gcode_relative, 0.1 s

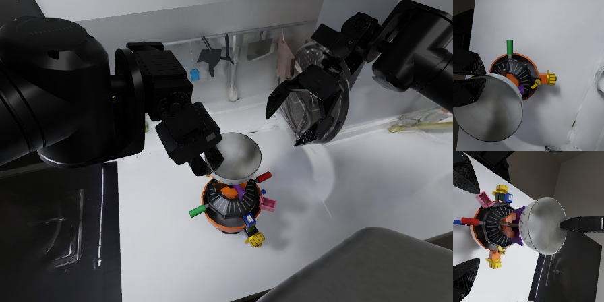R 458 -128 307, -24 68 -70, 94 34 0, 92. L 393 45 335, 8 -21 -97, 23 -95 22, 2. Camera 143 81 766, 54 -15 -83, -26 -97 0

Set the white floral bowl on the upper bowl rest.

T2 G91 G1 X0.3 Y-0.5 Z-2.4 A-0.4 B-0.1 C0.0 S0.0
